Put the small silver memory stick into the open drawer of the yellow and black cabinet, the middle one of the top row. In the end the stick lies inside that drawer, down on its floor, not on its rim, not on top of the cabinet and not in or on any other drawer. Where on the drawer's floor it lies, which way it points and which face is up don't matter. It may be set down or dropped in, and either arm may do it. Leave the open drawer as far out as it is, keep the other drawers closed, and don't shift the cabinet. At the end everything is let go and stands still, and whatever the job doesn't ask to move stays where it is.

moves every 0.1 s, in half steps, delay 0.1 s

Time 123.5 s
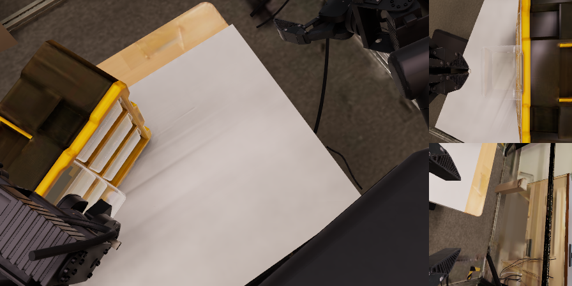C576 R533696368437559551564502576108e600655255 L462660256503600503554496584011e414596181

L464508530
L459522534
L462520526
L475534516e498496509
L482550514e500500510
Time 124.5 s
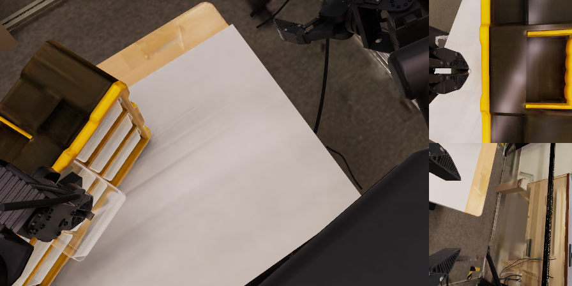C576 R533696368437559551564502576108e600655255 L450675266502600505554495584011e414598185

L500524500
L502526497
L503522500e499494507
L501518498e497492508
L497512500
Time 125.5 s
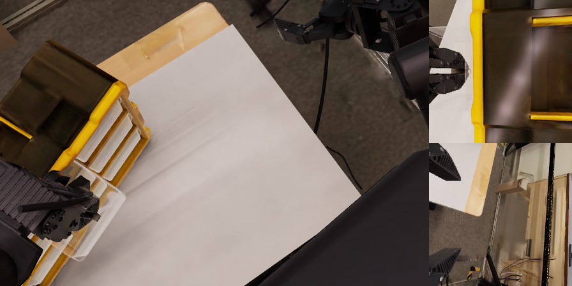C576 R533696368437559551564502576108e600655255 L450683266502600504554495584011e414599187

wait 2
L501500496500498500516
L502498494500500500516
L502476494500500500514
L501454496500500500506
L497416500
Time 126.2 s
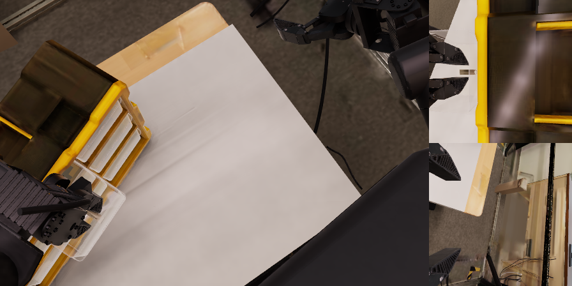C576 R533696368437559551564502576108e600655255 L451681264502600503553496585024e414598186

L494394501
L509388495
L525394484
L520438490
L504476501
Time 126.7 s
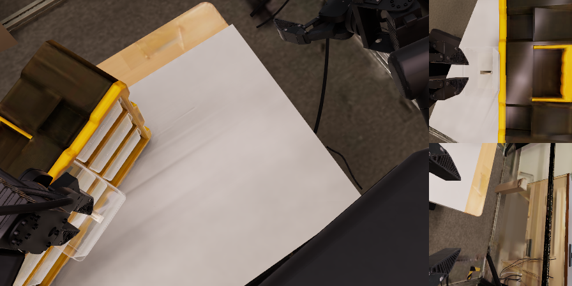C576 R533696368437559551564502576108e600655255 L454659261503600503553496585025e413591183

hold
hold
hold
hold
hold
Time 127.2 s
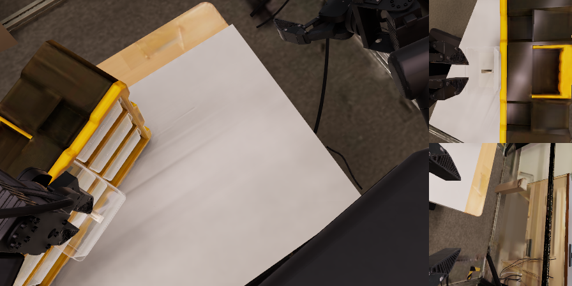C576 R533696368437559551564502576108e600655255 L454657261502600504553495584025e413590183

hold
hold
hold
hold
hold
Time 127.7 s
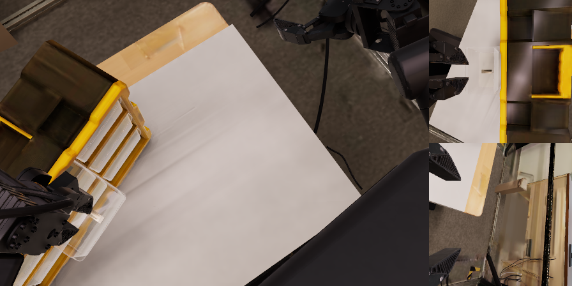C576 R533696368437559551564502576108e600655255 L454656261502600504553495584025e413590183

hold
hold
hold
hold
hold
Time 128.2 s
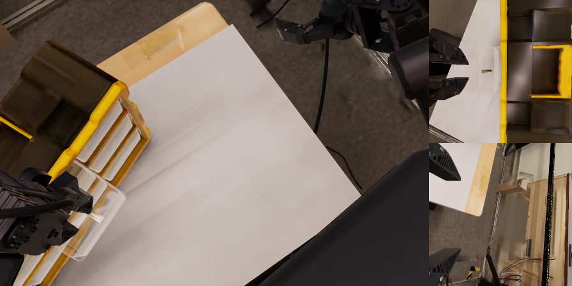C576 R533696368437559551564502576108e600655255 L454656261502600504553495584025e413590183

done
